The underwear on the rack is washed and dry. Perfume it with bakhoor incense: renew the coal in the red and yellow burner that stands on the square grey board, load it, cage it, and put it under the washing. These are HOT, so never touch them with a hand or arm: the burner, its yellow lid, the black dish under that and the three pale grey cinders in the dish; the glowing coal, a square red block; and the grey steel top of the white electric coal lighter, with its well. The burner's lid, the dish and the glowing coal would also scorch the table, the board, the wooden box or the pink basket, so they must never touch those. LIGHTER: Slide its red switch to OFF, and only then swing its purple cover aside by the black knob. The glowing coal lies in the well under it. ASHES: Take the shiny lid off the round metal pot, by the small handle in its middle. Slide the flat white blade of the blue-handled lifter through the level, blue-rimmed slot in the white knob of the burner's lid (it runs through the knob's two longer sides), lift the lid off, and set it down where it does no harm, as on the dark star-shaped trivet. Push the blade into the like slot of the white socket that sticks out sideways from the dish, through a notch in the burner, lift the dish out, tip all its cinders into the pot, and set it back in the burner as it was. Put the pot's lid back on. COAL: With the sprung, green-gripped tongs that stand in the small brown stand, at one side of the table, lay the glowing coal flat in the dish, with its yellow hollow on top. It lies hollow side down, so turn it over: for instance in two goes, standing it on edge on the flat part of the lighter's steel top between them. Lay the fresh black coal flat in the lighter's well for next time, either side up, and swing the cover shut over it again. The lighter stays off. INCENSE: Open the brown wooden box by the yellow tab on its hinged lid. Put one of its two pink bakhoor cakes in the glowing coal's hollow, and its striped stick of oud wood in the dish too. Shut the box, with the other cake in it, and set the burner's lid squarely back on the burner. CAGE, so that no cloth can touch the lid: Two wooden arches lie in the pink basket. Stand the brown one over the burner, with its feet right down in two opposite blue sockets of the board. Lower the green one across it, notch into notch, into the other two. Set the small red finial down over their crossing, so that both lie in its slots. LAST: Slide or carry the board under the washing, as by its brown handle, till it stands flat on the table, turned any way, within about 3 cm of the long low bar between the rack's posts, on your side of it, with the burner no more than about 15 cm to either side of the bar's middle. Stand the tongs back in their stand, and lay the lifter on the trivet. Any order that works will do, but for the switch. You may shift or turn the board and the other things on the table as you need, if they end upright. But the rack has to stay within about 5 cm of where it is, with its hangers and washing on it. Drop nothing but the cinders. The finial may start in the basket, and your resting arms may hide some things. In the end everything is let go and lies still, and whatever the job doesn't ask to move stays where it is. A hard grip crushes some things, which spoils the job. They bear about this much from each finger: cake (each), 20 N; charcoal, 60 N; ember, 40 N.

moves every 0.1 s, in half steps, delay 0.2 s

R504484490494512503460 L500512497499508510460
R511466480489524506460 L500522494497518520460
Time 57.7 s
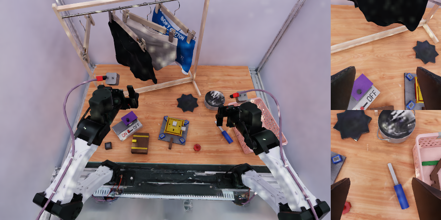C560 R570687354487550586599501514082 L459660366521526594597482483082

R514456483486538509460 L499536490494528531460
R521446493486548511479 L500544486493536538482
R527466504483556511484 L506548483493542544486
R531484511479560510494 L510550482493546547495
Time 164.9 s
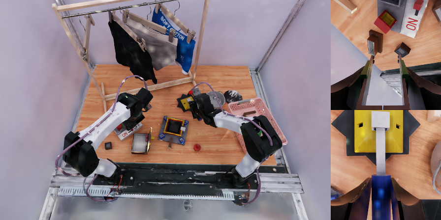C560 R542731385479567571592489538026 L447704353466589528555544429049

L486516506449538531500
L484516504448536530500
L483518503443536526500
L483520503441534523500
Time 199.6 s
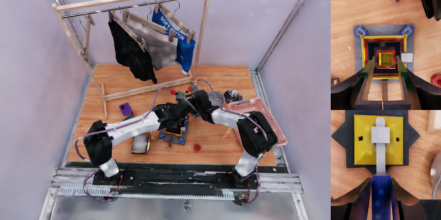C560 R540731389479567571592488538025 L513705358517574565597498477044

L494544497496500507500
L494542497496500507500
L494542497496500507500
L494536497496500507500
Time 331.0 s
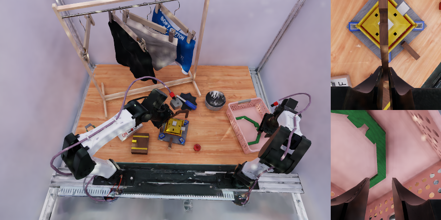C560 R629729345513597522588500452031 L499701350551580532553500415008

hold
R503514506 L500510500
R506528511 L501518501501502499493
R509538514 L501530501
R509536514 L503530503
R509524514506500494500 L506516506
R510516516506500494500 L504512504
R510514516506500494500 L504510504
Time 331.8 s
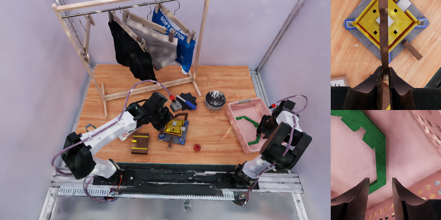C560 R629735345511597520588500452031 L499707349550581531552501415008

R509514514504500496500 L503512503
R507514510 L503508503
R507514510 L503500503
R506516511 L504494504
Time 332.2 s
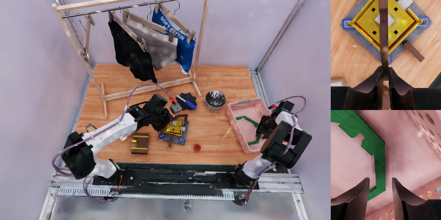C560 R630736346511597520588500452031 L499710349550581531552501415008

R507518513 L504492504
R506514511 L503492503
R506508511 L503492503
R504504510 L501494501
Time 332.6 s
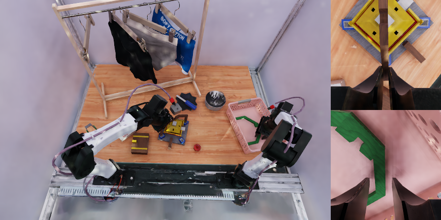C560 R630739346511597520588500452031 L499710349550581531552501415008

R506502508 L500494500
R503502506 L500494500
R501500504 L500494500
L500494500
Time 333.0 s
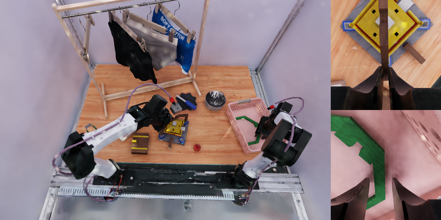C560 R631739347512597521588499452031 L499710350551580532552501415008

L500496500
L500496500
hold
hold
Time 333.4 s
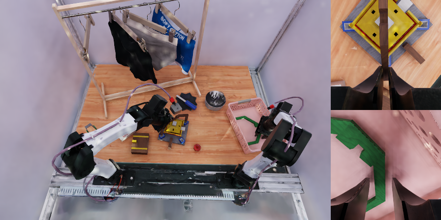C560 R631739348513597522588499452031 L499709349551580532552501414008

hold
hold
R499500499500500500469 L501504501
R499500499500500500469 L504510504
R501500499500500500481 L501516504
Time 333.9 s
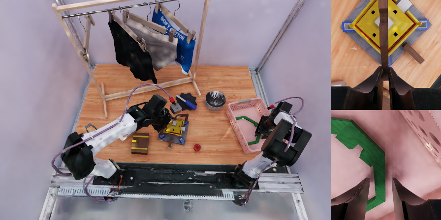C560 R631739348513597522588499452017 L499709349552580532552501414008

R499500499500500500487 L500524503
R499500499500500500487 L500524500
R499500499500500500487 L500518500
L503510503
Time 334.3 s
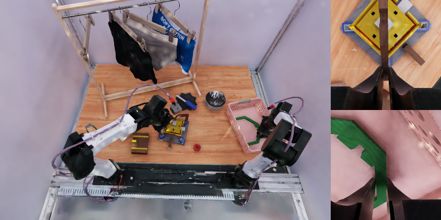C560 R631739348513597522588499452014 L499711349552579532552501414008

L503512503
R499476499 L501514501
R499452499 L500518500
R499424499 L499518501
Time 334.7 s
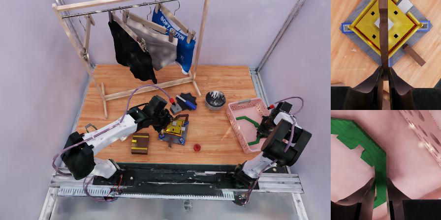C560 R631739348513597522588499452014 L500711350552579532552501414008

R503396503 L500518500
R509384511 L500518500
R506392508 L500518500
R500410500 L500516500
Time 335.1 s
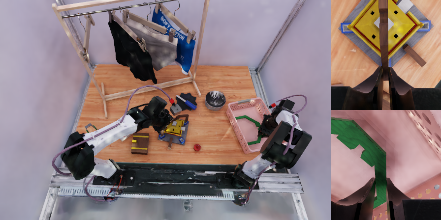C560 R631728348513597522588499452014 L500712350552579532552501414008

R496428496 L500514500
R497436497 L501514501
R499442499 L501514501
R501446501 L500514500
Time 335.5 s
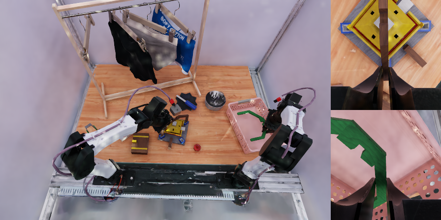C560 R630721347512597521588499452014 L500712350553579533552501414008

R504454504 L500518500
R504462507 L499520499
R506466508506500497490 L497526497
R506468508506500497490 L496532499
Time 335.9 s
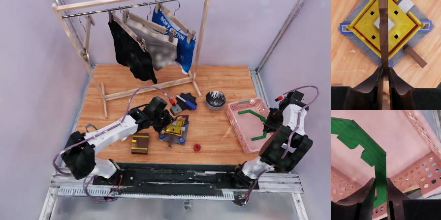C560 R630718347511597519588500452014 L500713350553579532552501414008

R507468510507500496490 L494534497496500504493
R509470511507500496490 L494534497494500506493
R507474510507500496490 L494534497496500507493
R504482507 L494534497496500507493
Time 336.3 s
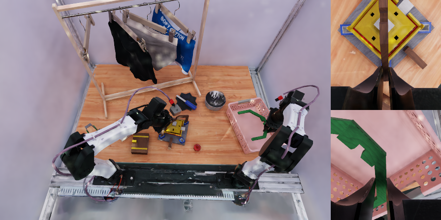C560 R630717347512597520588499452014 L500713350554578533552501414008

R501492501 L494534497496498507493
L494534497496498507493
L494534497496498507493
L494534497496498507493
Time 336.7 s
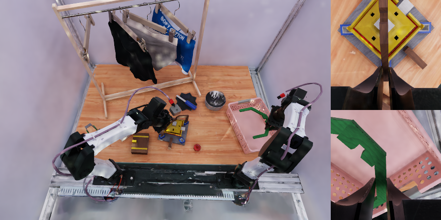C560 R630714348513597522588499452014 L500713350554578533552500414008

L494534497494498508493
L494534497494498508493
L494534497494498508493
L494534497494498508493
L494534497494498508493
L494534497494498508493
L494524497496500507493
L496512496497500506493
L497502497497500503493
L497492497
L494480497
L493466496496498507493
L493466496496498507493
L496470499
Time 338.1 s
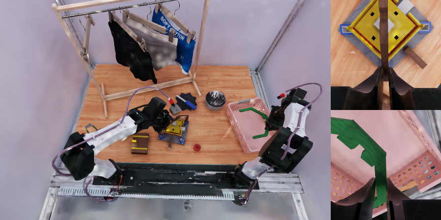C560 R630714348513597522588499452014 L500712350553578532552500414008

L494484497
L493492496
L494490497
L497488500
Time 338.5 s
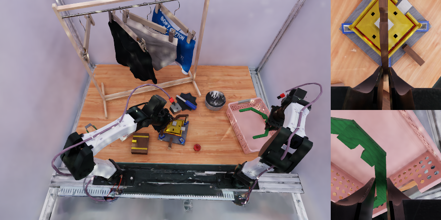C560 R630714348513597522588499452014 L499710349553579532552500414008

L499488501
L500490503
L499496501
hold
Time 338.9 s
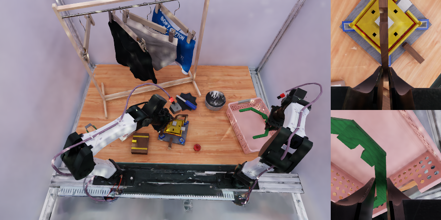C560 R630714348513597522588499452014 L499709350552580532552500415008

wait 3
L503504500501500499493
L504510501503500497493
L504516501
L503524500
L501524499
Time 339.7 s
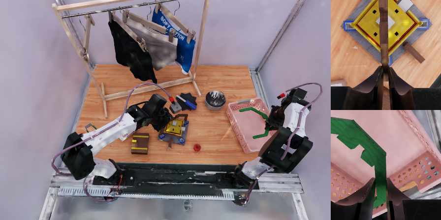C560 R631714348513597522588499452014 L499709350551580532552501415008

L503520497
L504514499
L506514500
L504516499
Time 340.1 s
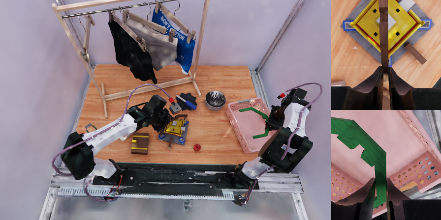C560 R631714348513597522588499452014 L499710350551580532552501415008

L503518497
L503520497
L503522497
L503520497
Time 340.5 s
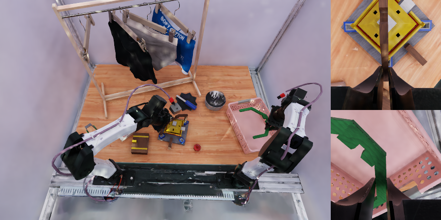C560 R631714348513597522588499452014 L499711350551579533552501415008

L504520499
L503524497
L503528497
L501532496
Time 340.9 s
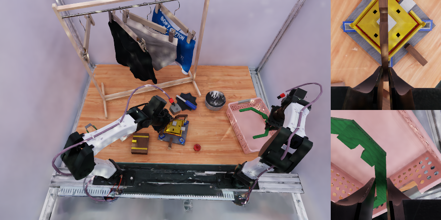C560 R631714348513597522588499452014 L499712350552579533552501415008

L501534496
L499534496497500500493
L499530496
L497524497
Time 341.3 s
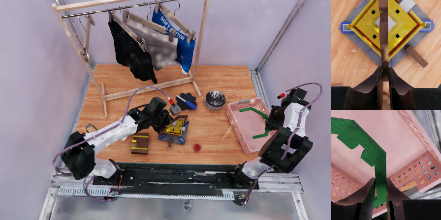C560 R631714348513597522588499452014 L499714350552579533552501415008

L497520497
L497518497
L497518497
L497518497
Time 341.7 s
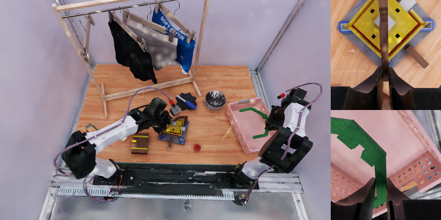C560 R631714348513597522588499452014 L499715350552579532552501415008

L497514497
L497508497
L497504497
L497504497
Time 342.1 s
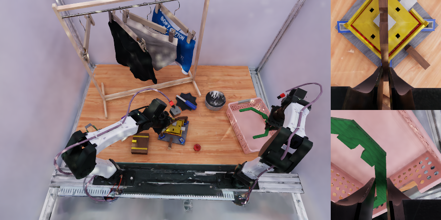C560 R631714348513597522588499452014 L499717350552579533552501415008

L497504497
L497502497
L497502497
L497502497
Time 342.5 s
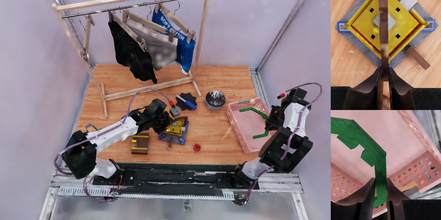C560 R631714348513597522588499452014 L499717350552579533552501415008

L497502497
L497502497
L497502497
L497502497
R480484503507488499490 L497502497499500501519
R463470506514476497490 L497502497499500501519
R442456507523464497490 L497502497499500501518
R426448509530454496490
R421450509534450497490 L503496503
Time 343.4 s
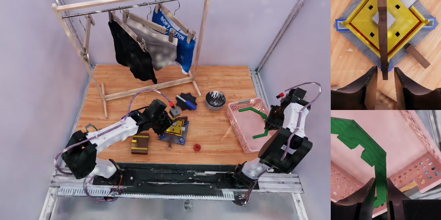C560 R628712349512596526590500457014 L499718349551580532552500415026

R419460510533450499490 L504494504
R419468513533448499490 L490474496
R419470516533448499490 L477454489
R419470519534446497490 L486432483494498497500
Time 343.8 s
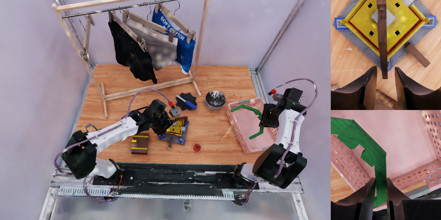C560 R617705349507590542598503479014 L498718349551580531552500415026

R421470517534448497490 L503410483489494494500
R419472519534446497490 L534404489477490492500
R421474517535448499490 L549416487466486492500
R421476520537446497490 L558440479455484494500
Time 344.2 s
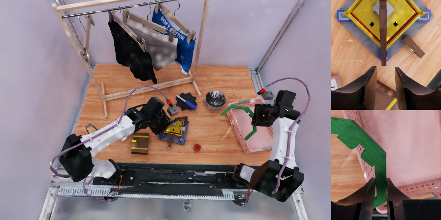C560 R604701351495583556600502506014 L499706348552580529556494417026

R421476520537448497490 L558454470449484497500
R418478520537446497490 L559456463448484496500
R419478521538446499490 L561454465449484494500
R421480520538446499490 L561456465449484494500
